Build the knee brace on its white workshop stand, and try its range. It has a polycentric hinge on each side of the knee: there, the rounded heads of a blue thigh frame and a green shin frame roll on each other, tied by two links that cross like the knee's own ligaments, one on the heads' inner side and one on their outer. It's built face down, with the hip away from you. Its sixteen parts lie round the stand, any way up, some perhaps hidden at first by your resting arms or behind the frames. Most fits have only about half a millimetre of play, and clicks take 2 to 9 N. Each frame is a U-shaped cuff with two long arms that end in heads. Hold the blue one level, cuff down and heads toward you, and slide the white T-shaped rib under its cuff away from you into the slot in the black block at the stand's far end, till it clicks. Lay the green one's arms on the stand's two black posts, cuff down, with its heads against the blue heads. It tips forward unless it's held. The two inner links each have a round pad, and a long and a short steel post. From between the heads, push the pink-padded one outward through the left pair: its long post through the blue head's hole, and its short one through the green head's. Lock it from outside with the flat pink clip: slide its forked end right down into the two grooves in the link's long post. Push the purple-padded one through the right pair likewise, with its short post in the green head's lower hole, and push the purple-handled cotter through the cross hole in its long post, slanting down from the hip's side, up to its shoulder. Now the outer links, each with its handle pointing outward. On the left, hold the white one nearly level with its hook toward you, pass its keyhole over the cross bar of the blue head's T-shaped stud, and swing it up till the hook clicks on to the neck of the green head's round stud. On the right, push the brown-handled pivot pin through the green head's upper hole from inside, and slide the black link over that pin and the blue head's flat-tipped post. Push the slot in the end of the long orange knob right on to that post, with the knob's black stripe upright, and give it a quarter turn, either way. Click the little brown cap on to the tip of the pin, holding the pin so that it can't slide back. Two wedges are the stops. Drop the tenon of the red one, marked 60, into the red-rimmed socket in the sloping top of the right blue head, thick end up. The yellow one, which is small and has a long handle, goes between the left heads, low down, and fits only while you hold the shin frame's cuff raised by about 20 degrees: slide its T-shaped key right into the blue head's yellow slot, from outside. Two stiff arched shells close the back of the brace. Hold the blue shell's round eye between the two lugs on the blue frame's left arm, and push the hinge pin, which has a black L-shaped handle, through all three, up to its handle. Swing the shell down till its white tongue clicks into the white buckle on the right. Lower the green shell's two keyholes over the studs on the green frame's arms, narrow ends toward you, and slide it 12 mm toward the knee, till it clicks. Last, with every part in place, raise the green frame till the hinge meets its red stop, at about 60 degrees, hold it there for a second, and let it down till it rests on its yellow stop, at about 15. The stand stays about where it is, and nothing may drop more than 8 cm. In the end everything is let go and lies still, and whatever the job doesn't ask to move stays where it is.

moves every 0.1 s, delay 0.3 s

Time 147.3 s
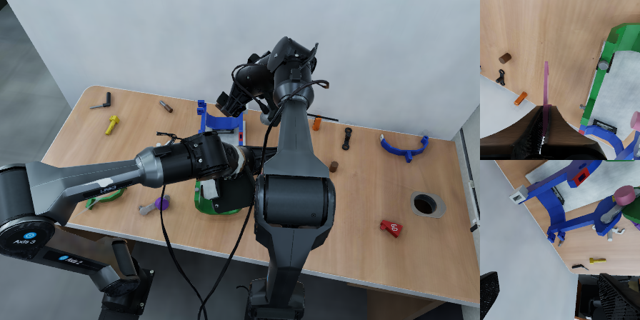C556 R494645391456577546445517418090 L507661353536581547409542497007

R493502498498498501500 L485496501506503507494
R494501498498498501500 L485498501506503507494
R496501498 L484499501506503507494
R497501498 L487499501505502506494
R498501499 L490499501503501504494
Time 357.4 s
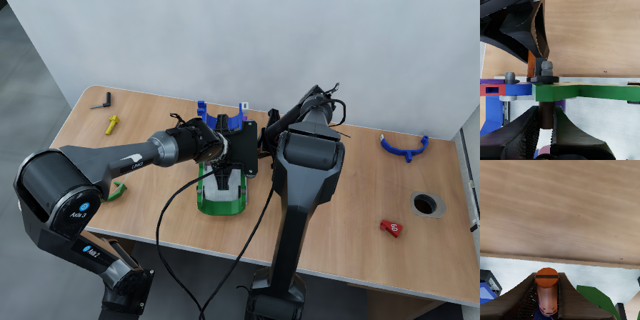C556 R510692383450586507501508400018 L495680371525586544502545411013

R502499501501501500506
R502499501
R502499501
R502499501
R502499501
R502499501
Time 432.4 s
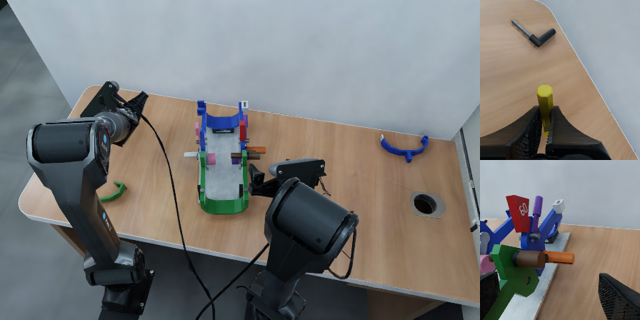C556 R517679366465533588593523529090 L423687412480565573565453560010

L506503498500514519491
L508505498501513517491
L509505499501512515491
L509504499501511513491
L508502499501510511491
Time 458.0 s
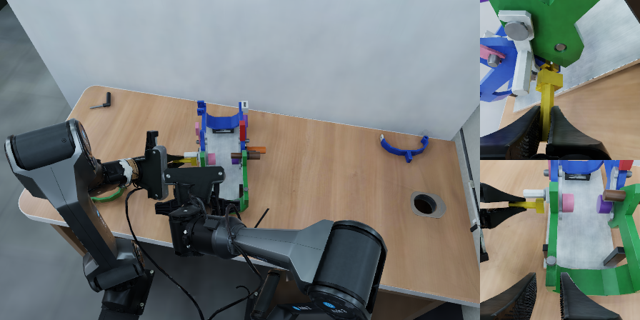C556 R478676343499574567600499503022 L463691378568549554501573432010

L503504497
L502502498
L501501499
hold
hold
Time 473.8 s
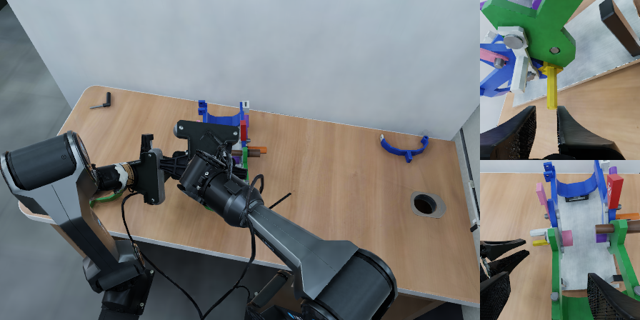C556 R480660353491578562599515496070 L461689373567551554503571430020

R500492502502500502500 L501497501
R499493502502500502500 L501498501
R499494502
R499496501
R500498501
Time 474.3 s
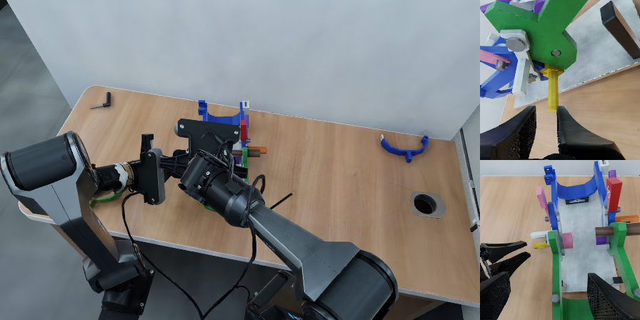C556 R480659354490577563599516496070 L461688373567550554503571430020

hold
hold
hold
R502489509505501505500 L495500505501497500509
R503478518510503509500 L491499511501495501509
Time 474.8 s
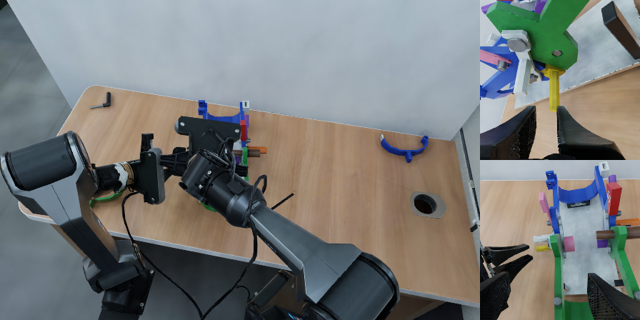C556 R480658354489576564598517496070 L461688373567550554503571430020

R502475530514504511500 L489499514502494501506
R500477537515504511500 L488500515501493502500
R499483536513504510500 L488502512500494502500
R499486538512502510500 L484504517500491503500
R499487540512501510500 L480504522501489503500
R499488537511501509500 L479504522501489503500
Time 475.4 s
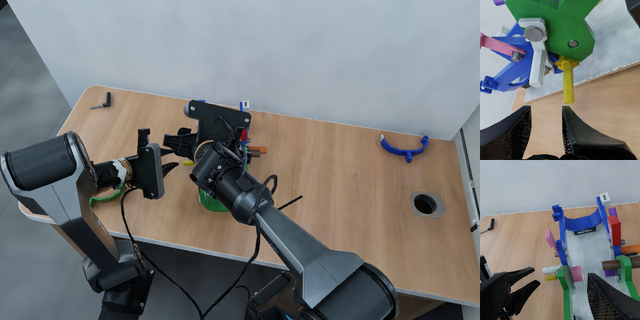C556 R481649365483562577595532495070 L459686377564549559507573432028

R499489535511499510500 L474504525500486504500
R501490535510498511500 L469504528500484504500
R501491534510497510500 L467505529500483504500
R501494531508494511500 L466504530500483504500
R502496529507493513500 L465504529500482503500
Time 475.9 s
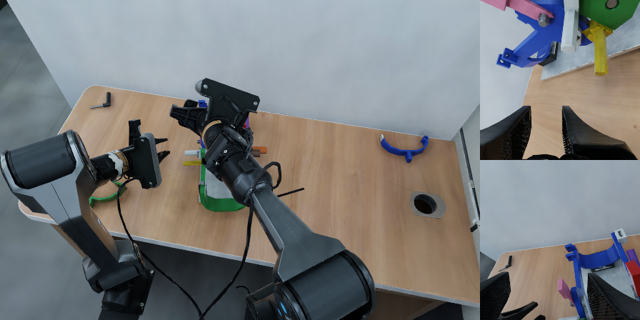C556 R482644379478547586590544499070 L452685385554548569514576436028

R502499525505492513500 L467504526499483503500
R502505518501489513500 L465504525499483502500
R503507514500488513500 L463504525498482502500
R503507511500489512500 L467505521498484501500
R504509506498488513500 L465505520497482500500
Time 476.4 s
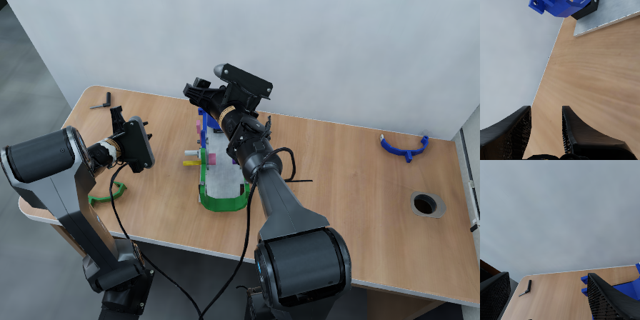C556 R484641391466531589581558510070 L439683397535547581525579444028

R506510503496488514500 L463505520497481500500
R505510501496489512500 L468506516497484500500
R506510514496489512500 L467506515497483499500
R507511528496488514500 L465506514496482498500
R507509527497491512500 L471507511496484498500
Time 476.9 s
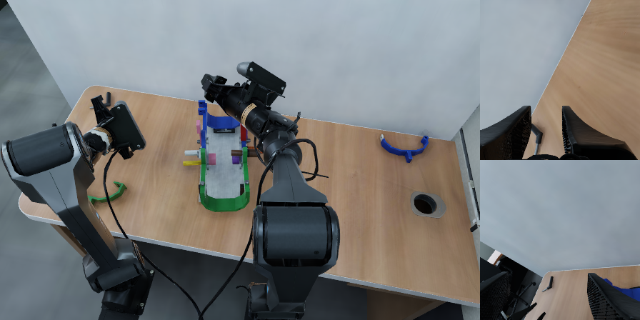C556 R487643395448524582567572521070 L425682407515546587538579452028

R510513527497490513500 L471508510496484497500
R514516528497489514500 L471509510496483496500
R514516524497491512500 L474509508496485496500
R509512513497494508500 L473509508495483494500
R502506505498497504500 L471510508495481492500
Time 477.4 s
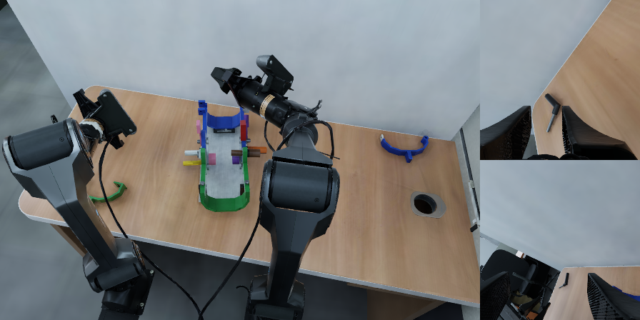C556 R491646405434516573550582527070 L412681413496547588550577461028

R499502501 L470512507494479489500
R499502501 L472514506494479488500
R499503501 L477516505494480486500
R500504501 L482517505494481485500
R499503501 L487517505494482483500
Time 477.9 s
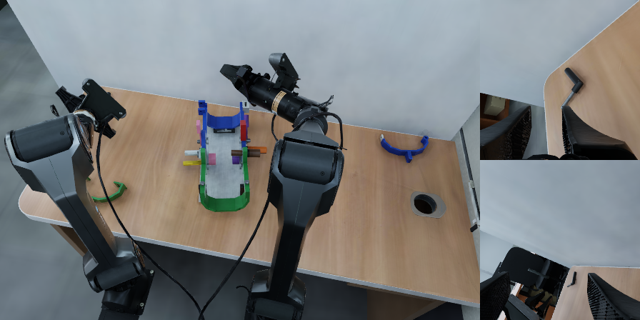C556 R494649409428512568541587528070 L400681417479550584566571475028

R499502501 L492518505495484481500
R499501500 L498518506495485479500
L502518507496487479500
L508517509497488477500
L512516510497489477500
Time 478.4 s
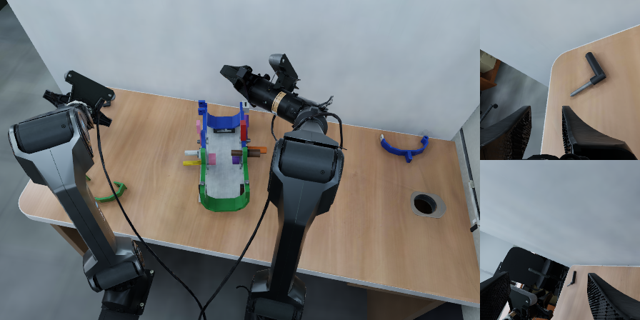C556 R494650410428512568540587527070 L392684420469558575584554493028

L517514513498491476500
L521513514499492475500
L525510517500493474500
L526508517500495475500
L522507512500498482500
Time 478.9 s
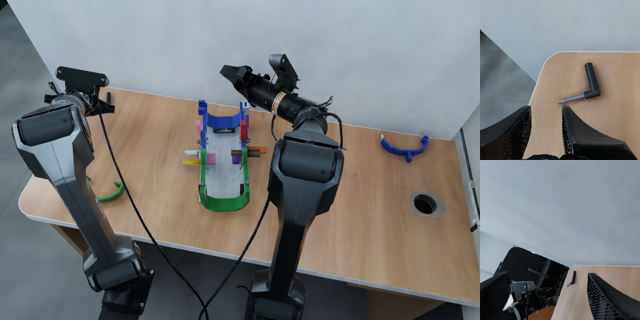C556 R494650410428512568540587527070 L393687425474566570596528509028

L517511511499500488500
L513514511498502493500
L511516512498502495500
L510515510498502496500
L510513509498502496500
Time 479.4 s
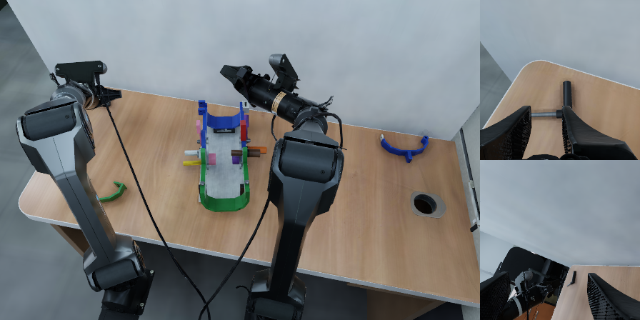C556 R494650410428512568540587527070 L398687431485569571598503518028

L509512508499502496500
L509512508499502496500
L510512507498503496500
L509511506498503497500
L509509503498503497500
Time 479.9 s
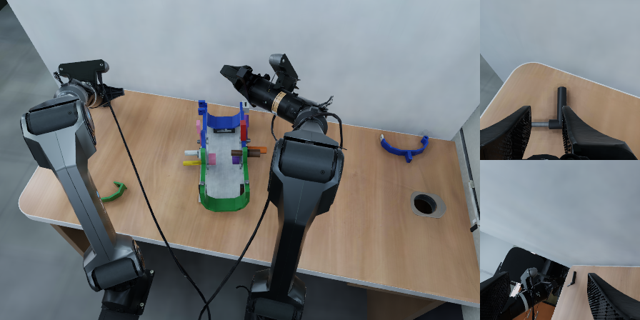C556 R494650410428512568540587527070 L399690435487569571598499519028

L509508501498503498500
L509507500498503498500
L509507500498503498500
L509507500498503498500
L508506500498503499500
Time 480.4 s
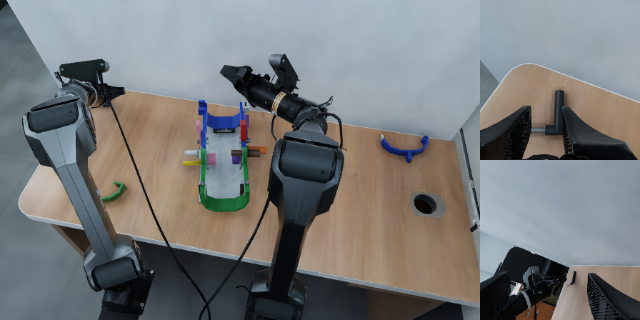C556 R494650410428512568540587527070 L399691436488569571598497519028

L505504500
L502501500
hold
hold
hold
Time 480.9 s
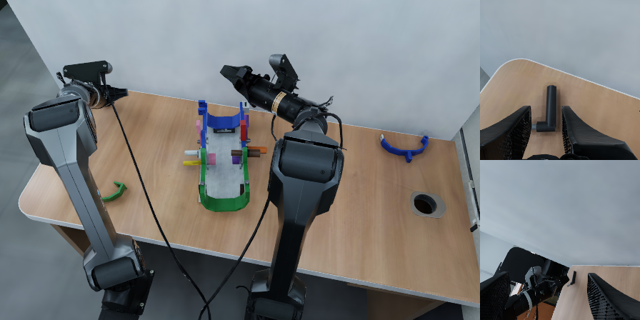C556 R494650410428512568540587527070 L401693436491571570599496517028

L499505505
L500510510500499500500
L499513512
L499512511
L497509510
L496504507
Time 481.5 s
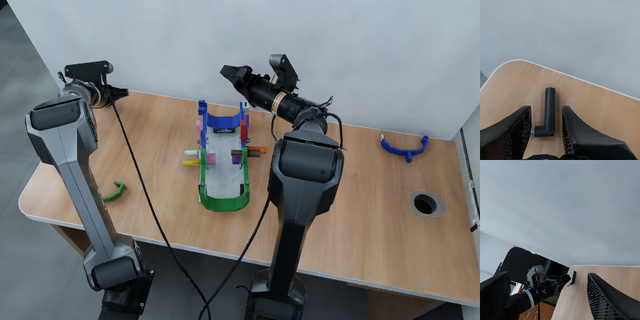C556 R494650410428512568540587527070 L402695438492571570599496516028

L496503507
L496503507
L496504508
L496504508
L496503507
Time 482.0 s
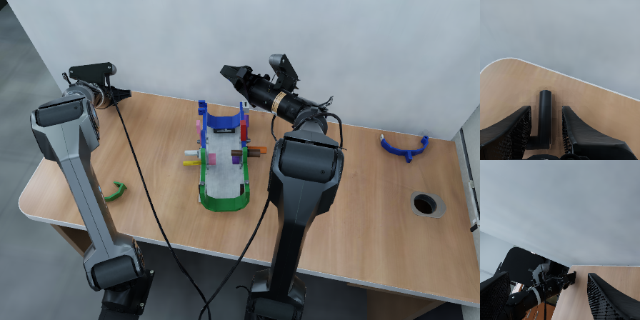C556 R494650410428512568540587527070 L402699441492572569599496515028

L496501505
L497499503
L497498502
L497498501
L496498501
